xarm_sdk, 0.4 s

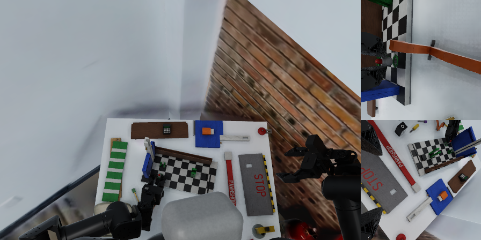R 352 -354 229, 21 55 -81, 85 -52 -13, 92. L 337 124 45, 69 -14 -71, 20 98 0, 15. Camera 75 47 1248, 41 -1 -91, 1 -100 2
right.set_servo_cartesian([351.8, -353.5, 228.9, -170.8, -34.9, 53.4])
right.set_gripper_position(850)
left.set_servo_cartesian([337.4, 123.6, 44.5, -179.6, 45.2, 169.0])
left.set_gripper_position(137)

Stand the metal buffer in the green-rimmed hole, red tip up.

right.set_servo_cartesian([351.8, -353.5, 228.7, -170.8, -34.9, 53.3])
left.set_servo_cartesian([338.7, 122.7, 39.2, -180.7, 43.1, 167.6])
left.set_gripper_position(0)
